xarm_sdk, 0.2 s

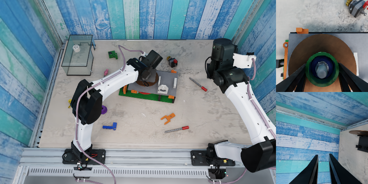R 368 -339 356, 77 -58 -26, -39 -12 -91, 18. L 386 9 141, 53 -9 -84, -15 -99 1, 51. Camera -177 29 949, 49 2 -87, 2 -100 -2
right.set_servo_cartesian([368.2, -339.4, 355.9, -105.8, -18.7, -121.7])
right.set_gripper_position(168)
left.set_servo_cartesian([385.7, 9.4, 141.1, 179.5, -32.6, -8.2])
left.set_gripper_position(475)

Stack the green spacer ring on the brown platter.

right.set_servo_cartesian([395.4, -344.3, 318.4, -109.2, -26.5, -114.1])
right.set_gripper_position(166)
left.set_servo_cartesian([386.7, 9.1, 132.0, 179.5, -33.3, -8.1])
left.set_gripper_position(90)
